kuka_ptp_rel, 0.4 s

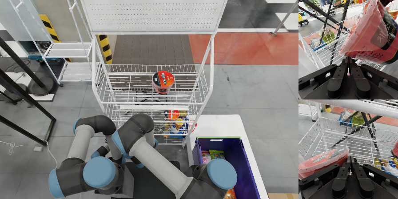R joints -131 3 93 -223 -127 26, 396 184 551, 78 -2 -63, 10 -98 16, 1. L joints -167 32 84 -264 -132 36, 392 309 462, 77 -51 -39, -61 -76 -21, 1. Camera -112 37 1817, 54 2 -84, 1 -100 -1

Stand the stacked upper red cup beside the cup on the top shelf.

R: PTP_REL {A1 2.55, A2 -12.66, A3 9.33, A4 10.64, A5 4.00, A6 9.08}
R: GRIP(0.0)
L: PTP_REL {A1 8.54, A2 -12.81, A3 20.88, A4 8.81, A5 -4.02, A6 15.41}
L: GRIP(0.6)
